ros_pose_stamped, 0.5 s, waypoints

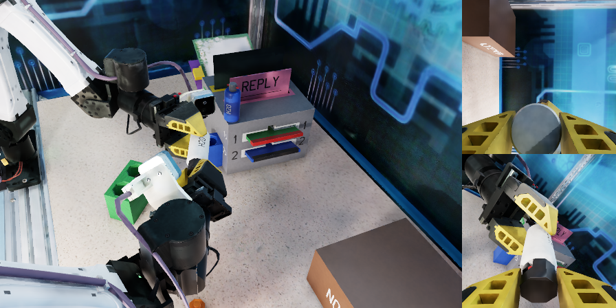R 298 -103 227, 42 91 1, 70 -33 63, 26. L 330 -35 225, 42 -91 0, 1 1 100, 33. Camera 160 -514 658, 32 67 -67, 91 -41 3
right_pose: {position: {x: 0.2981, y: -0.1026, z: 0.2267}, orientation: {x: -0.430, y: -0.555, z: -0.694, w: 0.160}}
right_gripper: {position: 0.0263}
left_pose: {position: {x: 0.3302, y: -0.0347, z: 0.2252}, orientation: {x: 0.688, y: 0.157, z: 0.151, w: 0.692}}
left_gripper: {position: 0.0330}

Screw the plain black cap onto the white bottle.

right_pose: {position: {x: 0.2972, y: -0.1029, z: 0.2269}, orientation: {x: -0.512, y: -0.478, z: -0.662, w: 0.266}}
right_gripper: {position: 0.0000}
left_pose: {position: {x: 0.3271, y: -0.0378, z: 0.2256}, orientation: {x: 0.689, y: 0.153, z: 0.147, w: 0.693}}
left_gripper: {position: 0.0000}
